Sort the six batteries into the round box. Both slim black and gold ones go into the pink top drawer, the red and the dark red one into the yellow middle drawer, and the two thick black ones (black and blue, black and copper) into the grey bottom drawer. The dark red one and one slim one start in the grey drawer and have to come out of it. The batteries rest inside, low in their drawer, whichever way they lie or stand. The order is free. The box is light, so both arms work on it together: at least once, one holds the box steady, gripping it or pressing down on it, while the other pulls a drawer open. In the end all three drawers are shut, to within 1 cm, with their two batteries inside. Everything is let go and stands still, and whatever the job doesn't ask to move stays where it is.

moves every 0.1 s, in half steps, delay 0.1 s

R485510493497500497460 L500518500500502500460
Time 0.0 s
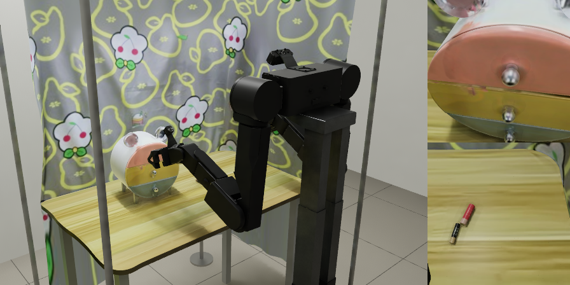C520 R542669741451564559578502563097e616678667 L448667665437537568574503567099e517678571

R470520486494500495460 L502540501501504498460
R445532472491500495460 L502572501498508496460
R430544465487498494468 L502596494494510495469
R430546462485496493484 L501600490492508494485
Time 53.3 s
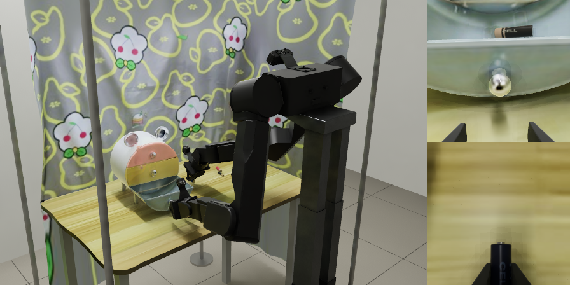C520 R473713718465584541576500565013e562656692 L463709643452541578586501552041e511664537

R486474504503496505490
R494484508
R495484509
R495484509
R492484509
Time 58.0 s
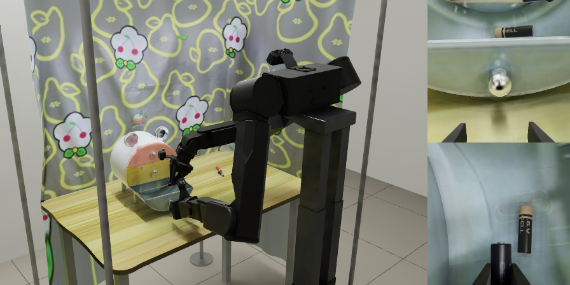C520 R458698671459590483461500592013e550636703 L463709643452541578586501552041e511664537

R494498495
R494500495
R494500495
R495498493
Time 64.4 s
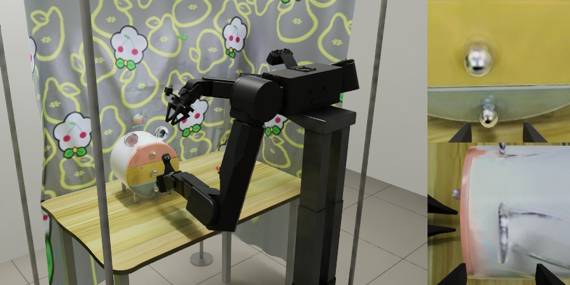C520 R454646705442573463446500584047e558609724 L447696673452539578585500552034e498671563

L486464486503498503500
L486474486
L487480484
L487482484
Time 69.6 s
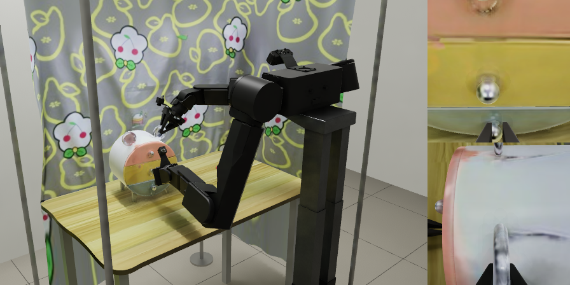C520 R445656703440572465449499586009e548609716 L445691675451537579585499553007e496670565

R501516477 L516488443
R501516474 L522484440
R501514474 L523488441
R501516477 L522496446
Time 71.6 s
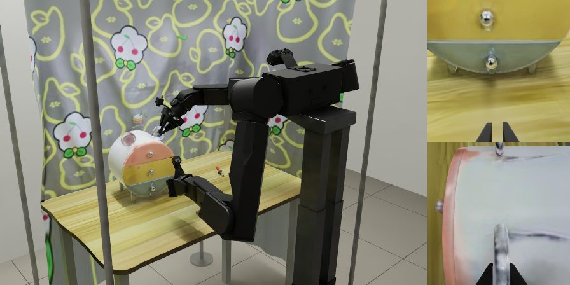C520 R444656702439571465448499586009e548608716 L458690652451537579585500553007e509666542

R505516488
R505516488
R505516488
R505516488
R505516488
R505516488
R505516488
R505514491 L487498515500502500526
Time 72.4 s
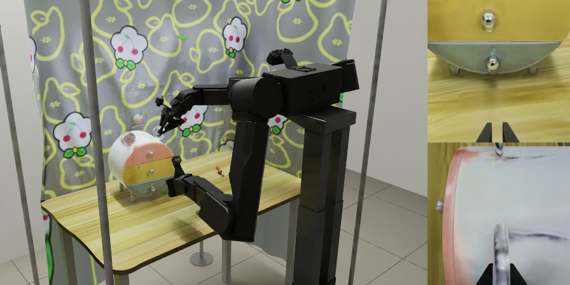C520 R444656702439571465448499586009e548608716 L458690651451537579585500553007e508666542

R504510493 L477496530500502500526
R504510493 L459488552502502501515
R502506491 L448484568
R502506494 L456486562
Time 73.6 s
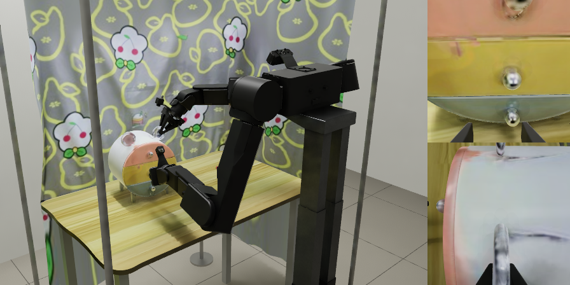C520 R444656702440571464448499585009e548608716 L441686667450536579585502553032e495668557

R502508494 L497494534
R502508494e494492498 L499494536
R502506494e494490498 L501498533
R503508497 L503500531
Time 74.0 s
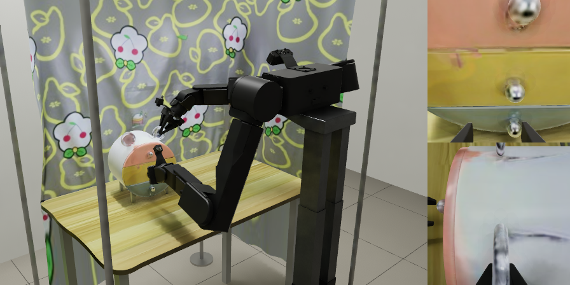C520 R444656701440571464448499585009e547607716 L439685669450536579585502553032e494668559

R503506500 L505498528
R503506500 L506498524
R503506500 L510498522
R503506500 L510498522
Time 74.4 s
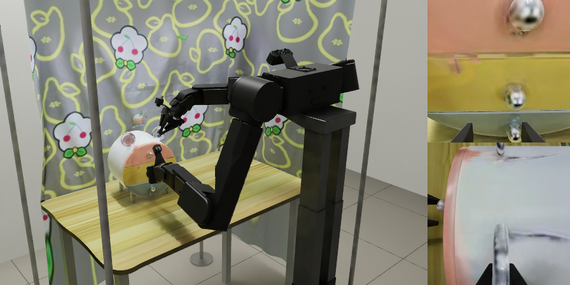C520 R444656701440571464447499585009e547607716 L439686670450536579585502553032e493668561

R503506500 L510498522
R503506500 L507498516
R503506500 L502498507
R503506500
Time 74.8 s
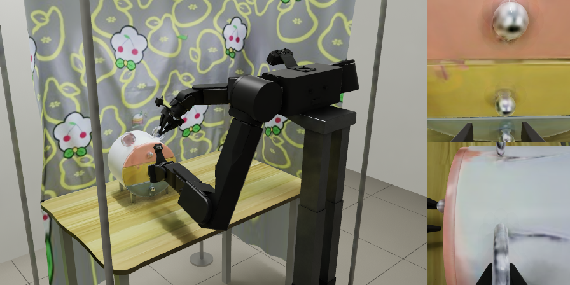C520 R444656701440571464447499585009e547607716 L440685672451536579585501552032e493669563

R503506500
R501506498
R503506500
R503506500
R503506500
R503506500 L496510517
R503506500 L491520532
R503506500 L489520535
R501506498 L488518524
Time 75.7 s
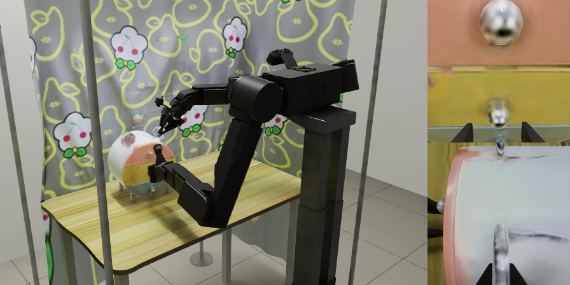C520 R444656701440571464447499585009e547607716 L439687677452536580585499552032e492669566

R503506500 L487514512
R503506500 L489512509
R503506500 L492508506
R501506498 L495506506
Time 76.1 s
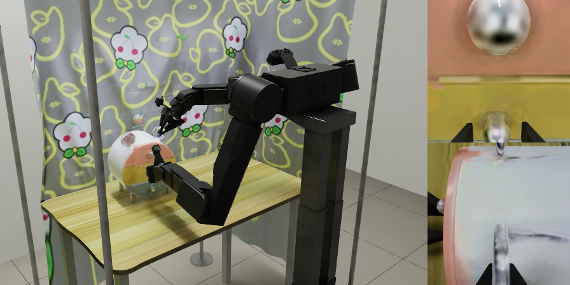C520 R444656701440571464447499585009e547607716 L437689680452536580585499552032e491669570

R503506500 L496502502
R503506500
R501506498
R503506500
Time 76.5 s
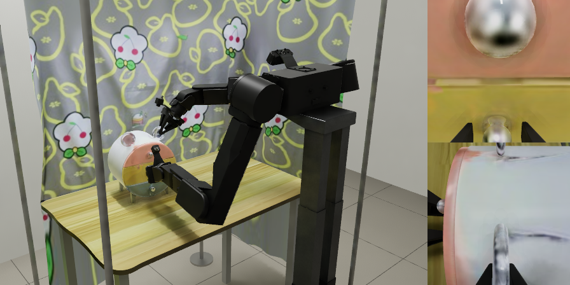C520 R444656701440571464447499585009e547607716 L437690681452536580585499552032e490669571

R503506500 L498500499499502502476
R503506500 L498500499499502502476
R501506498 L497500497499500502488
R501506498 L498500499499500502492
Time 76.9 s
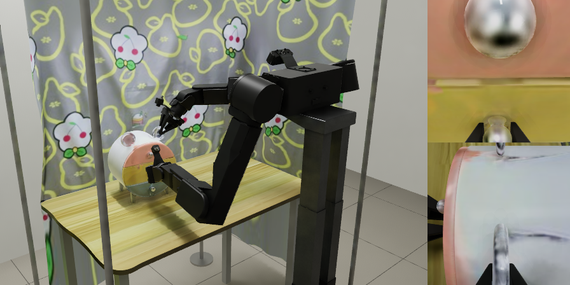C520 R444656701440571464447499585009e547607716 L437690681452536580585500552017e490669571

R501506498 L498500499499500502492
R503506500 L498500499499500502492
R503506500
R501506498
R501506498 L509500486
R501506498 L518500473
R503506500 L533500452
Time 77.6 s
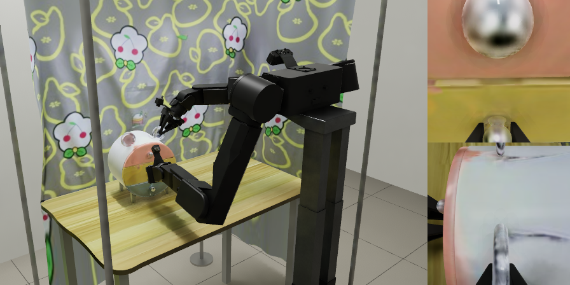C520 R444656701440571464447499585009e547607716 L437690680451536579585500552017e491669570

R503506500 L542500431
R503506500 L534500447
R503506500 L532500449
R503506500 L537500440
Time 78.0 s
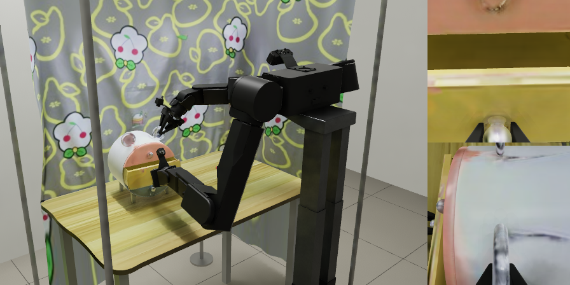C520 R444656701440571463447499585009e547606716 L442690671451536579585501552017e496669561

R503506500 L534502447
R503506500e496490499 L531500448
R501506498e496490499 L531500448
R504508501 L535502446
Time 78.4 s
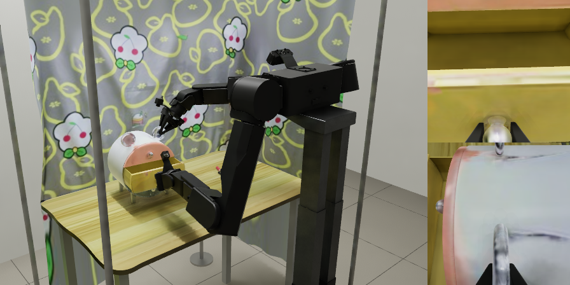C520 R444656701440572464447499585009e547606716 L448690663451536579585501552017e500669554

R504506501 L529502454
R503506500 L524500462
R503508503 L522502464
R503506503 L519502469
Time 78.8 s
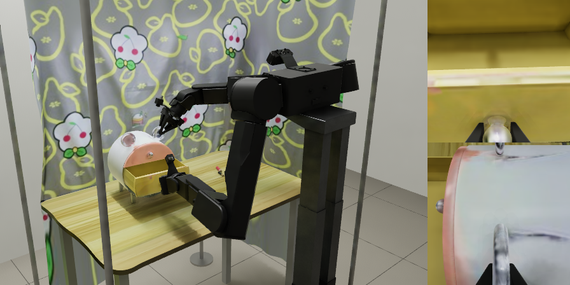C520 R444656701441572464447499585009e546605716 L452690656451536579585501552017e504667546

R504506498 L516502472
R505506497 L515502473
R507508498 L515502476
R508506494 L513502475
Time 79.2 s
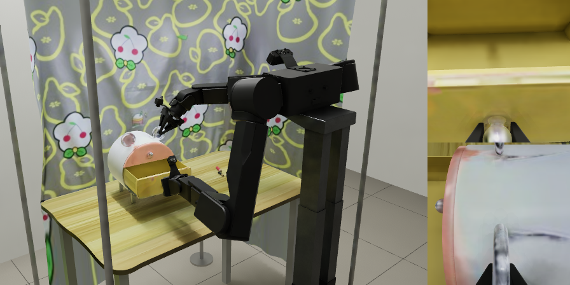C520 R444656701441572464447499585009e547605716 L454690653451536579585501552017e506666543

R512508489 L513502475
R513506488 L514502478
R512508489 L509500484
R509508495 L506500487
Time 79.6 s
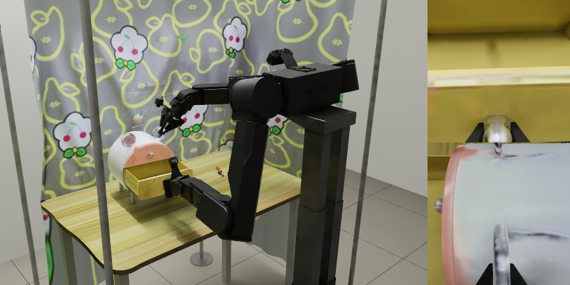C520 R445656700441573465448498585009e548606716 L455690651451536580585501552017e507665541

R508508496 L505498488
R508508496 L505498488
R508508496 L505498488
R507508498 L506500492
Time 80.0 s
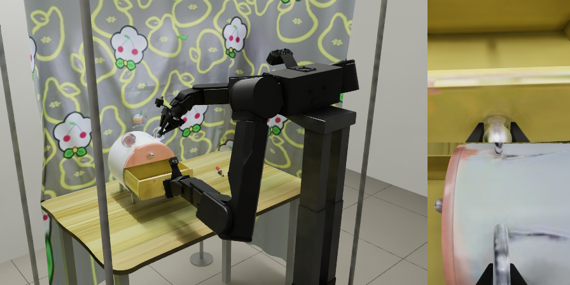C520 R445656699441573465447498585009e548606717 L456690650451536580585501552017e507665540

R507508501 L505502494
R506506502 L503502497
R506506502 L503502497
R506506502
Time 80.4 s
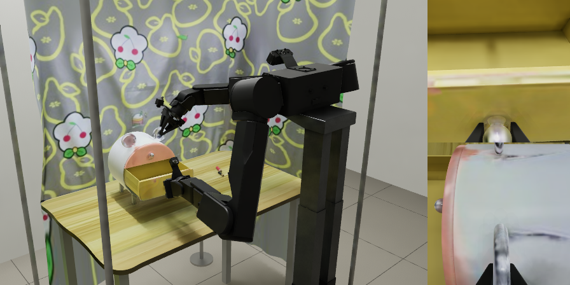C520 R445656699441572464447498585009e548606717 L456690650452536580586501552017e508664540

R505508504
R506506505
R506506505
R505506504498502499540 L500502500500500500540
R505506504498502499540 L500502500500500500540
R500494506499502502535 L496502499500498500540
R494476510499502504516 L493498502500500500523
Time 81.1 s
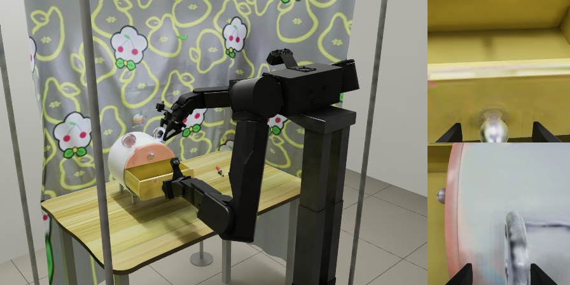C520 R447660697443574463446501584043e548608716 L457690649452537580586500551053e508664539

R494476510500500503506 L495498503500500500510
R497484513 L493496502
R498494512 L496498502
R499500507
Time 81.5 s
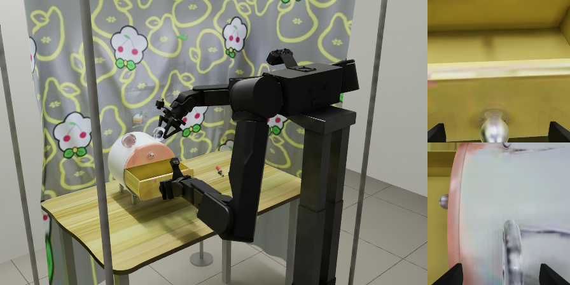C520 R446657697443573463445499584052e548607716 L457690649453537580586500551068e508664539

R500500506
R500502506 L506492490
R500500506 L515486476
R509488511 L543496471491500495500
R518476515 L564514468483498489500
R517474511 L555508484491500492500
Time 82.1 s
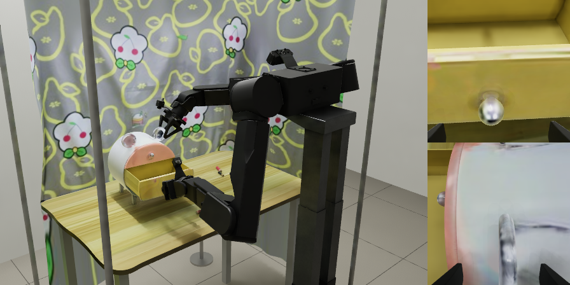C520 R447657700443574464447501585052e549606717 L461690645453542578586501552068e510663536

R523460507502498501500 L558514502491498489500
R534446503503496500500 L569528508482496485500
R536442510504494501500 L577526515486500483500
R535454514509496492500 L576526512487500484500
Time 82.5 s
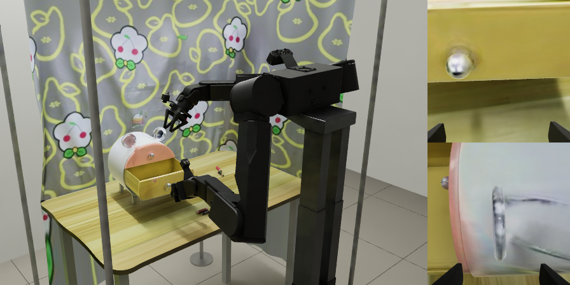C520 R453651704444575465448501586052e555605723 L470694644454554571585502553068e515664536

R532470506513496485500 L574532505482498485500
R522476495510492488500 L573528509486498483500
R515486494508494491482 L575526511486498483500
R514498499508496491482 L570528507482498485500
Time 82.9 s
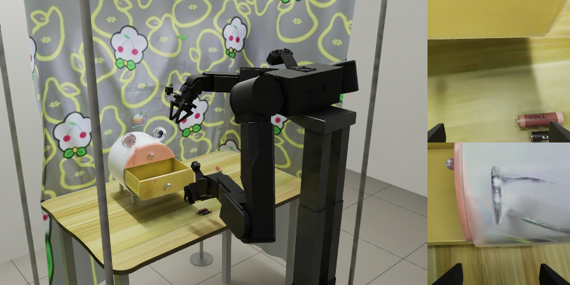C520 R459645708451582470448500585049e558600726 L481700644458567562584502555068e522667540

R513502497506496492488 L571526512486498483500
R507500495505496497500 L554526517492498488500
R504498493 L537528518494498492500
R505502491 L528530516492500491500
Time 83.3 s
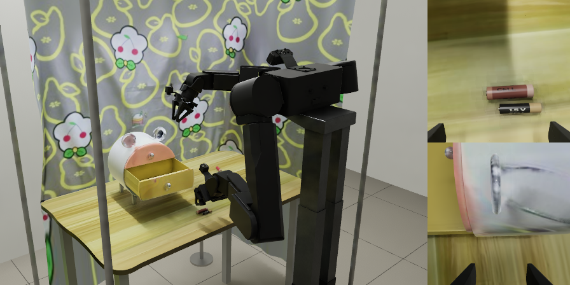C520 R460645709454584472448500585034e558599726 L491705645463576554583502556068e527670544

R505502491 L524528515494500492500
R502502491 L513516519
R502502491 L509512521
R501500493 L506512518
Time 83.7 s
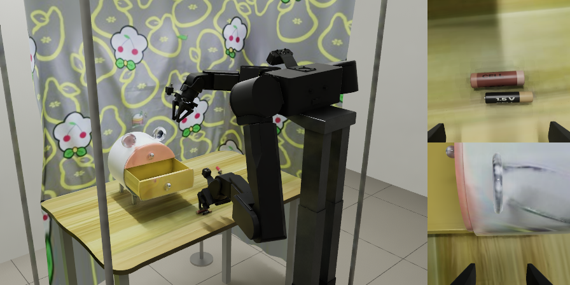C520 R460645709455585472447500585034e558598726 L494710646465579550583501556068e529671546

R501500493 L500512518
L502512520
L502510520
L504506517
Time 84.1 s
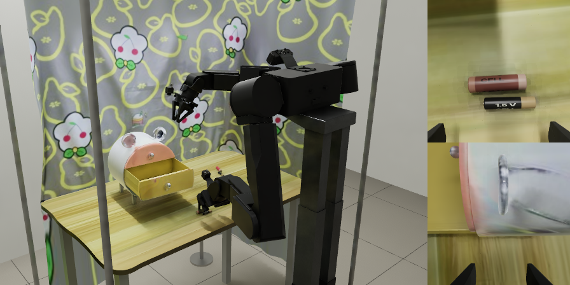C520 R460645708455585472446499584034e558598726 L493712647465579550583502556068e528672548

L507502514
L508500512
L508498512
L508498512
L508498512
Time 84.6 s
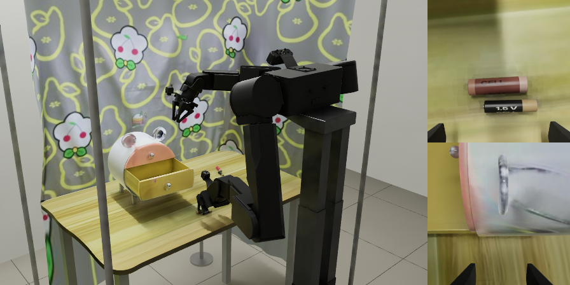C520 R460645708455585472446499584034e558598726 L493712648465579550583502556068e528672548

L507500511
L502500507
hold
hold
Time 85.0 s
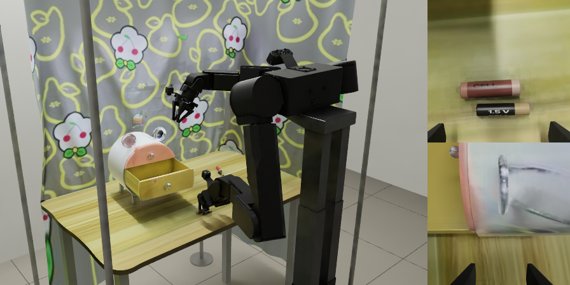C520 R460645708455585472446499584034e558598726 L494712649465579550583501556068e529673549

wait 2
R497500503500502500500e500504500
R491504508499508502500e500514497
R478506513499518504500e500530494
R469510518496526507500e498548490
